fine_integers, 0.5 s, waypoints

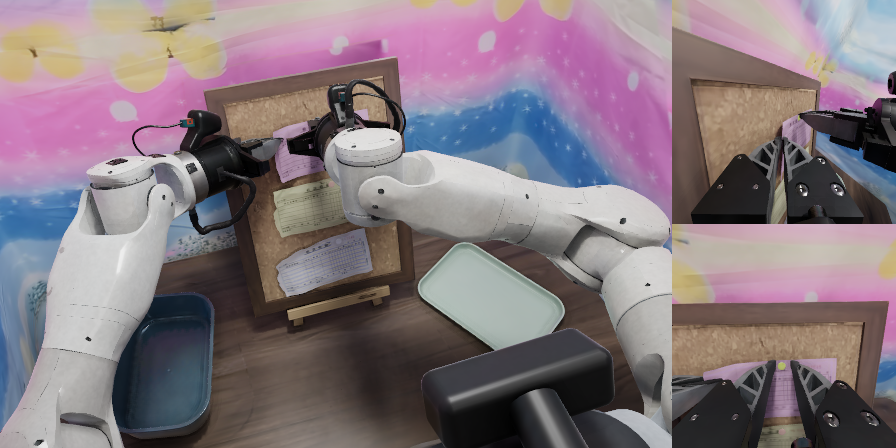R 599 -18 353, 92 -3 -40, -4 -100 0, 22. L 591 66 340, 48 -84 -25, -75 -54 37, 0. Camera -53 163 926, 61 -19 -77, -29 -96 0
59896,-1778,35319,26116,-499,17137,2156,59100,6564,34005,18856,-6417,11585,46

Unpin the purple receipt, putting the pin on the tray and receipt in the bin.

60451,-1782,35119,26098,-635,17158,2048,59076,6524,34017,18843,-6426,11596,0
